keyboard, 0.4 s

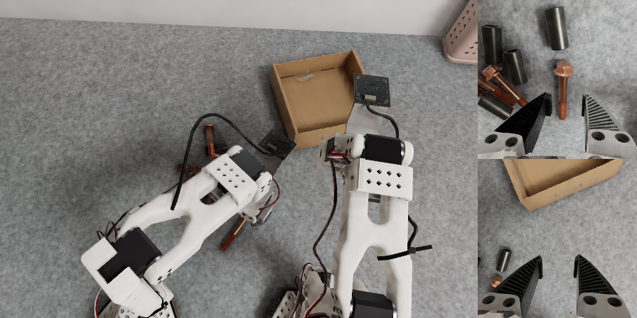R 149 440 184, 4 94 33, 99 1 -16, 30. L 22 503 134, -1 100 -2, 82 0 -57, 28. Camera 557, 2 92 40, 100 -2 0

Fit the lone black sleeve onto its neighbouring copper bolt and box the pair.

R> x1
